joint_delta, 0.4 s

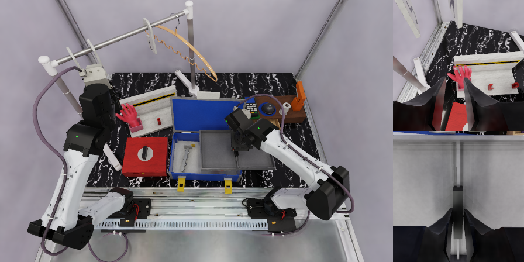R joints 39 74 65 -59 13 35, 214 -152 151, 42 3 -90, 4 -100 -2, 13. L joints -17 57 78 -38 -33 -8, 294 315 381, 92 30 -25, 30 -95 -3, 24. Camera -171 12 947, 50 0 -86, 0 -100 0

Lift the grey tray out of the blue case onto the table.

R348424471445396318487 L500500500500500500501
